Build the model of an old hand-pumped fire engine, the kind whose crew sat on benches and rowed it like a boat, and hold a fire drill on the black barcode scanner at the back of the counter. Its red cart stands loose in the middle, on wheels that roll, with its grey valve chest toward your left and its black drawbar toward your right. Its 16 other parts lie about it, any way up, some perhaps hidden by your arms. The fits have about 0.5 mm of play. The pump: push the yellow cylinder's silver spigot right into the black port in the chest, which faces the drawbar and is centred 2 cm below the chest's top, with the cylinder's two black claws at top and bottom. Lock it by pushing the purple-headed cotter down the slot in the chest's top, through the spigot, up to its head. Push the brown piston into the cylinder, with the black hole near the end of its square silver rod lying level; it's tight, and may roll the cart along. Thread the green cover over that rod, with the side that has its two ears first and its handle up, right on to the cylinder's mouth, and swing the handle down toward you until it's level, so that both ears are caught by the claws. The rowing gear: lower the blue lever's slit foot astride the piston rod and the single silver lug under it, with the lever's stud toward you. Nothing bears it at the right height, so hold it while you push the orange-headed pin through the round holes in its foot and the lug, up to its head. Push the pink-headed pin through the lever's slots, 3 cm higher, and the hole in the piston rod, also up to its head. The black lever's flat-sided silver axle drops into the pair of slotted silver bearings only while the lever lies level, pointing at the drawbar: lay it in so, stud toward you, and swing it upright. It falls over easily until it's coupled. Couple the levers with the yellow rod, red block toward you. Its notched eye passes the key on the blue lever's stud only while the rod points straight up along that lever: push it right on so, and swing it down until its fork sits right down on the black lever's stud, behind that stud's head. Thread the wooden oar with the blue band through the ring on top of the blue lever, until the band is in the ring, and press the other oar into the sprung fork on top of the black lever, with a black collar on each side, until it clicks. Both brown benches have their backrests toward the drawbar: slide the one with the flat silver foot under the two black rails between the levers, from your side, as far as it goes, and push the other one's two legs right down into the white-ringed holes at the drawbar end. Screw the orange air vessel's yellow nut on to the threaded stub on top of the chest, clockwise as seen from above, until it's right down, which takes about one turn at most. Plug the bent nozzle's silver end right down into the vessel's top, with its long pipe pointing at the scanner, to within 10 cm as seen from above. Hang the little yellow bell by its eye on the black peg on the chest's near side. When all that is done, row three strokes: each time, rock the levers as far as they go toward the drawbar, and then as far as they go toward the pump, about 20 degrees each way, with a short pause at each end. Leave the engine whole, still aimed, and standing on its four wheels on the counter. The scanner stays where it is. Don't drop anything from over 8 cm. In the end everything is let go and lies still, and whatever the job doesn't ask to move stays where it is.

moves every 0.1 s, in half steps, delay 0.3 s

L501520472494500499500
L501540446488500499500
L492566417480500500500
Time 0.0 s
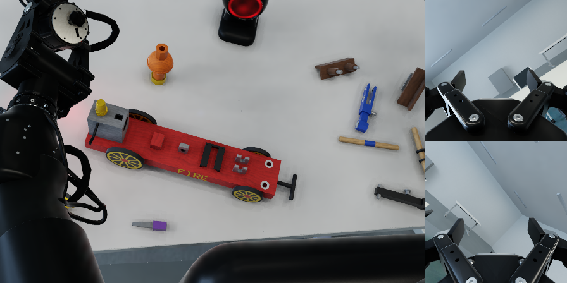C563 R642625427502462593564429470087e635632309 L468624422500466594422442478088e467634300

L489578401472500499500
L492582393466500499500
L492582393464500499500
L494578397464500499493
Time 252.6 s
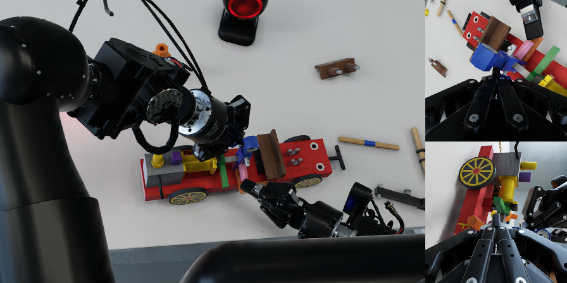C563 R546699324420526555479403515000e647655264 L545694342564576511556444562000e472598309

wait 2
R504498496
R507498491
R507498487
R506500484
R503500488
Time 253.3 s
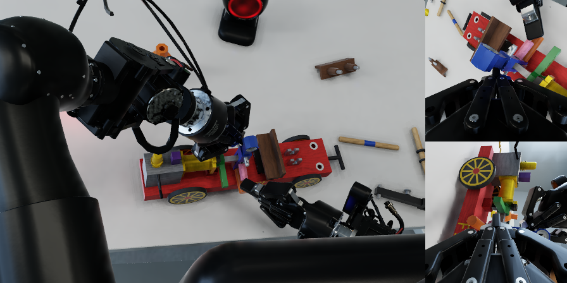C563 R546699324420526555479403515000e647654264 L545694342564576511556444561000e472598309

R501502492
R501502494
R501502494
R501502494
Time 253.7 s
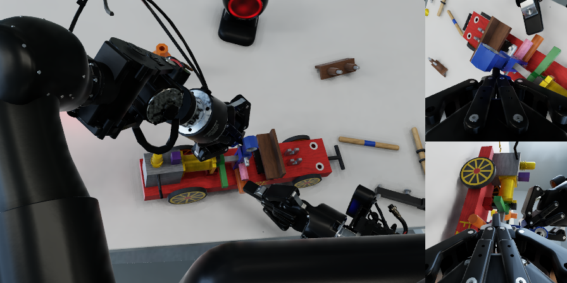C563 R547699323421526555479403515000e648654263 L545694342564576511556444561000e472598309

R501502494
R500502496
hold
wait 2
R498500504
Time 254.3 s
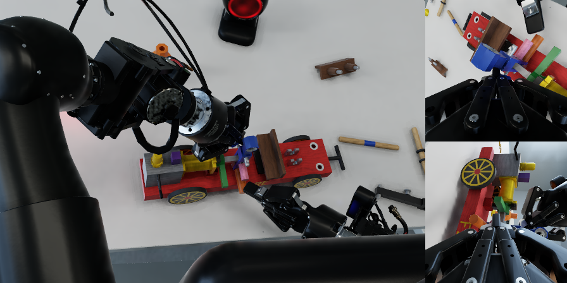C563 R547699323421526555479403515000e648654263 L545694342564576511556444561000e472598309

R497500508
R497498510
R497496512
R497498514
R497498512
R497496512
R497496510
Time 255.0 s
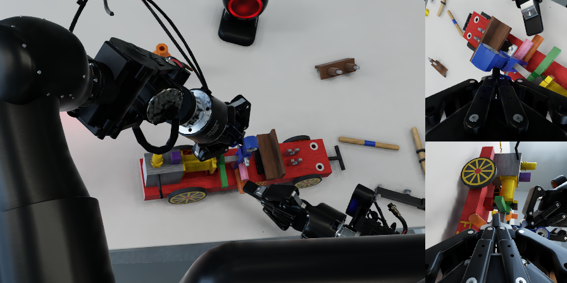C563 R547699324420526555478404515000e648654263 L545694342564576511556444561000e472598309

R497498512
R497498512
R499496512
R501494512
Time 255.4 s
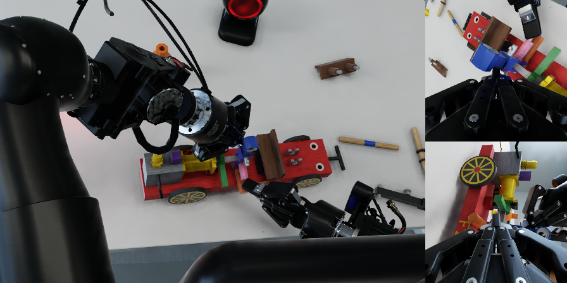C563 R546700325420526554478404515000e647654264 L545694342564576511556444561000e472598309

R501496512
R501496512
R501494512
R501494512
R501496512
R501496512
R503494512
R503492514
R505490515
R505490515
R505490515
R503492514
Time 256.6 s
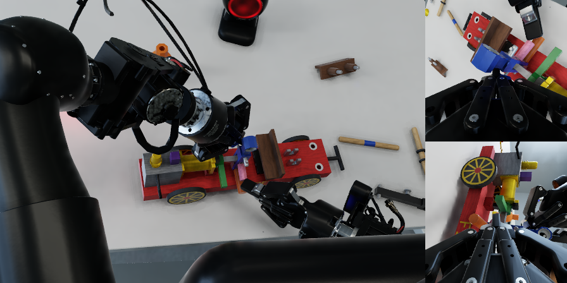C563 R546700325420527553478404516000e647654264 L545694342564576511556444561000e472598309

R503494514
R503494514
R503494514
R503494514
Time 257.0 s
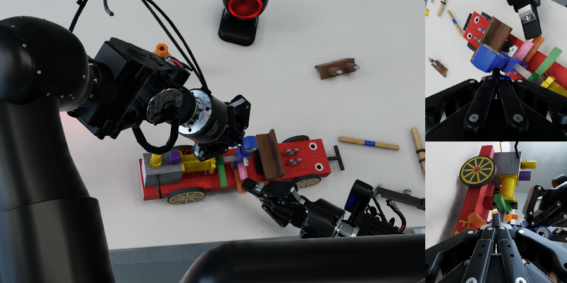C563 R546699325420527553478404516000e648654264 L545694342564576511556444561000e472597309

R503494514
R503494514
R514490497 L487486509
R524486482 L476474520
R530486481502502496500 L468470521498494502500
R530486483501500492500 L464470521495488506500
R538476498502500480500 L461468508487482509500
R547468509503500472500 L462466502483476510500
R551460517505498468500 L462464498483470512514
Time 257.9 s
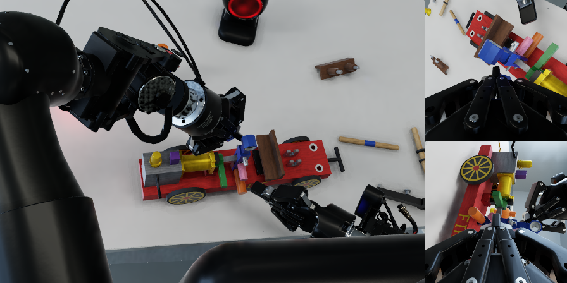C563 R550697322421527555477404515000e652650262 L541690342564577510555446564000e470594307

R550460521505496464500 L462464496481468512513
R554458525504492456514 L457464490474460516528
R558456528505490450508 L449464487472450519521
R565462532505486444510 L444474481472446519533
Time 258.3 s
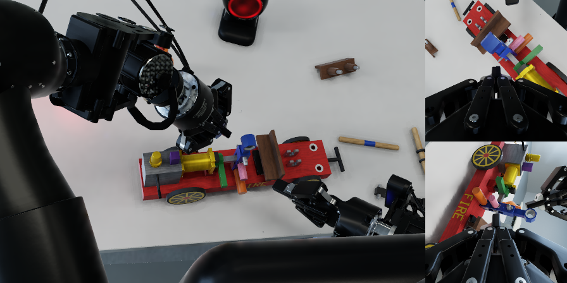C563 R559692323427543554458410514000e659641264 L534685340556583509546461580006e467587304

R571472535504482440505 L440484478474444522524e506454478
R573490539502478440511 L442502480478448520517e511466487
R570502541500476442508e486386607 L447512485484456519506
R570522543498476442509e464364623 L457520486489466515500
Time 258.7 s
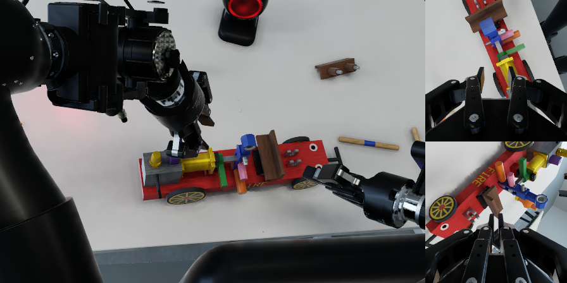C563 R573687327444568548426433510009e664628273 L524680335541591507516486598043e466579300

R579526556498474436506e436354628 L465520489491474511500
R589538561496470433500e423378615 L475524492495484508500
R594544567494466433500e414402604 L480532494498490504500
R576544566497472447500e422442579 L490538497498494502500
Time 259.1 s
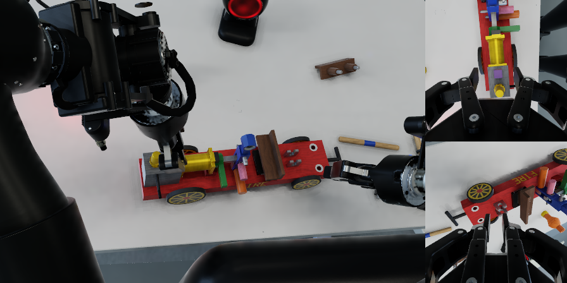C563 R584692328464586536408462499021e661613289 L515683331529596505488498599054e467576299

R539536556499482470500 L498540498
R510546523497490488500 L500526502
R501548514 L498510502
R498530502e476502518 L495502506
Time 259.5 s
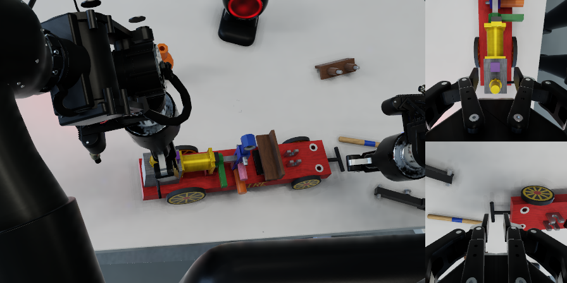C563 R600702337493596527401497484023e649599306 L513689330526596505482499598054e467578301

R498510498e483490512 L496500504
R493494507 L496500504
R493496505 L495500506
R496498504 L498500504
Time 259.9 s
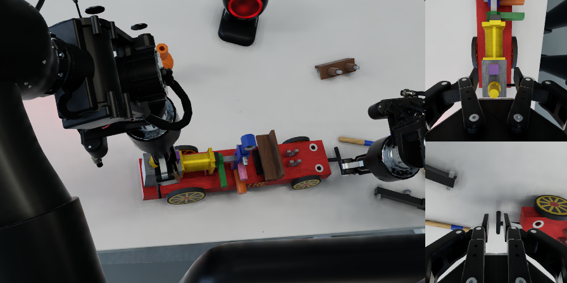C563 R602710339496597525402501481023e644601310 L513691329526596505482500598054e467580302

R496498504
R498498502
hold
hold
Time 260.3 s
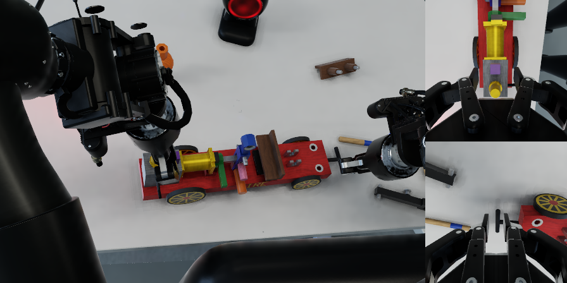C563 R601709339496597525402501481023e644601311 L513691330526596505482500598054e467580302

hold
R498516502 L502516502
R496532502498502502500 L506532503
R498538500 L510536499
R500536500e468508519 L510534499
R500528502e466498521 L510526499
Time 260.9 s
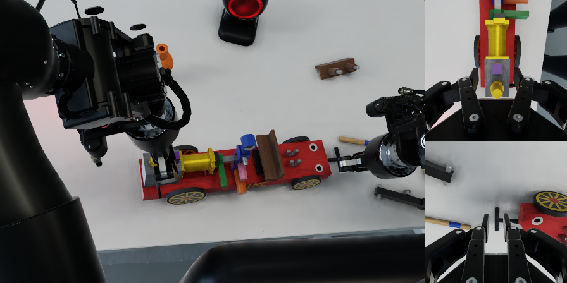C563 R601711340495596526402500481023e643601311 L513693331526596506481499598054e468582303

R497516506 L508520497
R497508506502498500476 L506510499500502500460
R502506498500500500476 L504502498500502500460
R503504494498500498488 L502500500500500500460
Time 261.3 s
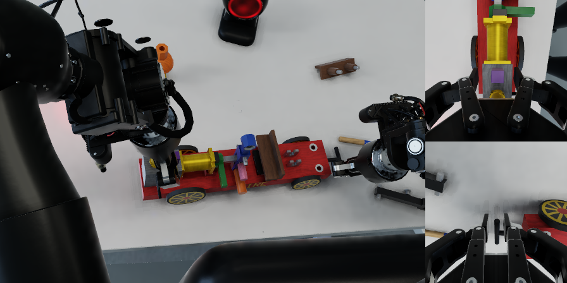C563 R600717341495597525402500482023e638603314 L514699331526597505481500598054e469586305

R501504494498500500492 L502500500500500498460
R500504496498500500492 L502498500500500498460
R500504496498500500492 L504498500500500500460
R500504496
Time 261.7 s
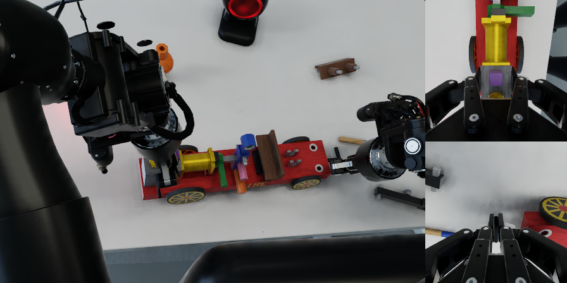C563 R600717342495597526402500481008e637604315 L514700330525597505481500598041e470587306

R500504496
R500504496
R500504496
R500504496
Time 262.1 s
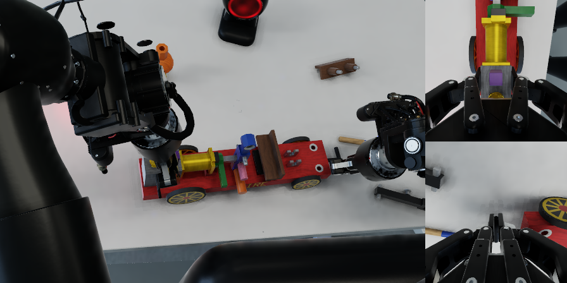C563 R600717342495597526402500481008e637604315 L514700330525597505481500598041e470587306

R500504496
R500504496
R500504496
R500498496 L502494500
R500494496 L502490500
R501494490500502500492 L500490502500504498490
R499496486500504500492e487486507 L499492506
R498500478500508500492e481486508 L497494508500508500490
R496498474500510500492 L495494510500512500490
R495498465500512500492 L495496512502514500490
R496500459500514500492 L495496510502516500490
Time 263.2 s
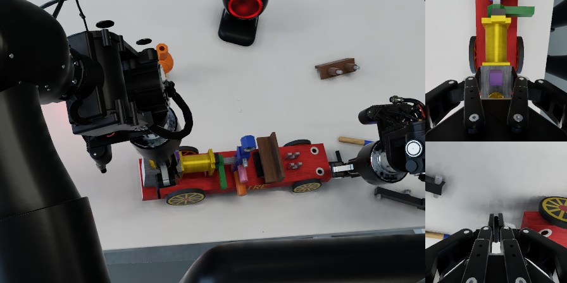C563 R600717340496597525401500483008e637602315 L514699330526596504483500599041e469587305

R494502457500514500492e473492511 L495496508500516500490
R492502461498514500492e464488517 L495496508500514500490
R494498477500506498492 L497496508502510500490
R496498484500504500492 L497496508502508500490
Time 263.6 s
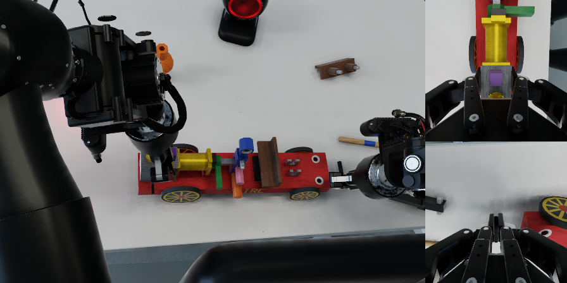C563 R599716332498597526400500494008e635602316 L513699332526596501493500600041e470587306

R497504488e473492509 L500500504
R498508496e467490513 L502504502
R500506502 L502504502
R500504504 L502502504
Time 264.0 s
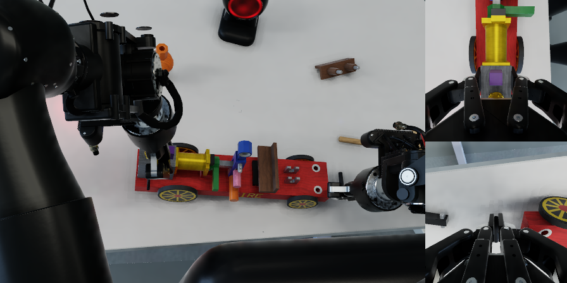C563 R598717327500597525400500501008e631601318 L512699332526596500500500600041e471587306

R500504504
R500504504e485498505
R500504504e485498505
R500500500 L500500500
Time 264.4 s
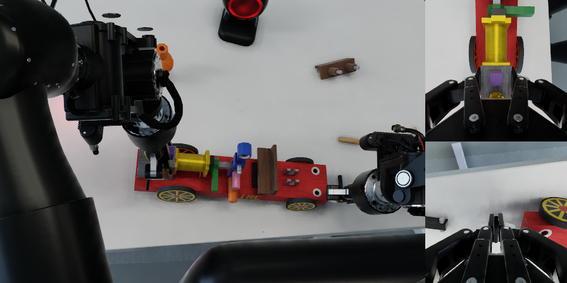C563 R598717326500597525400500501008e627600319 L512700332526597500501500600041e471587306

hold
R500498500
hold
hold
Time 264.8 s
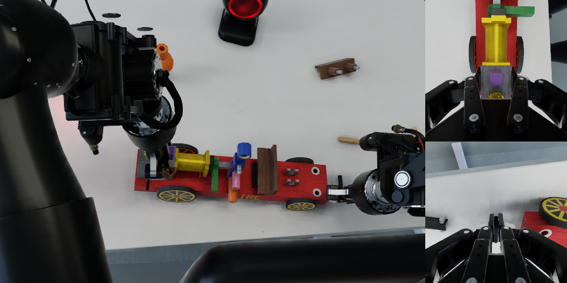C563 R598717326500597525400500501008e626599319 L512700332526597500501500600041e471587306

R500498500500500500514 L500500502500500500514
R500498500500500500513 L500500502500500500513
R500498500498500500510 L500500500500500500511
hold
hold
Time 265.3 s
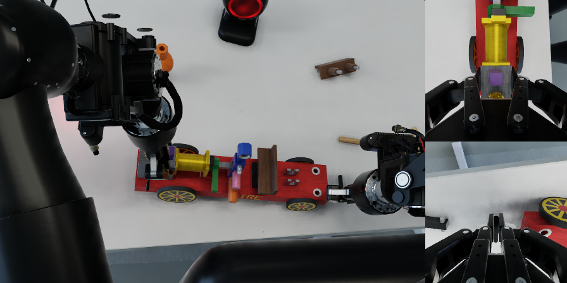C563 R598717326500597525400500501013e626599319 L512700332526596500501500600046e471587306

hold
hold
hold
hold
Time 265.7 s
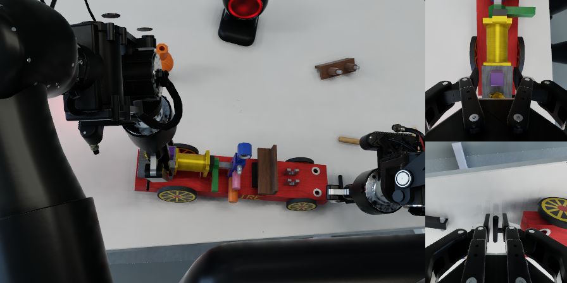C563 R598717326500597524400500500019e626598319 L512700333526596500501500600053e471587306

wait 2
R500480496 L496478500
R501460492 L492454501
R507452495500494498500 L487440511504498500500
R512454499499488494500e481438492 L487438515508496501500
R526458504493472485500e463430490 L487440513512494501500
R527458511490454479500 L487442515516492502500e491448467
R535460515484444476506 L484442519518488502500e491448463
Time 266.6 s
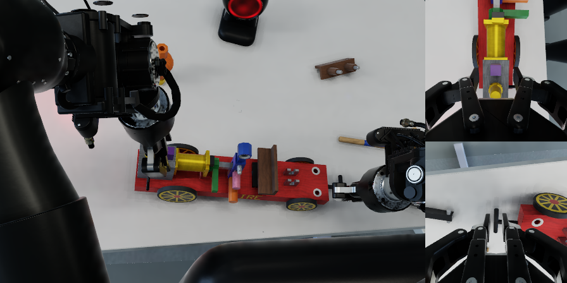C563 R599710325501597523400501498019e626591317 L510692332526597501500499600053e469581303

R540464518480436474506 L484438521520488502500
R546472522478434474508 L478426524528484503500
R546482518476434476505 L473418528534480503500
R549496517472434479507 L462416537538478500500
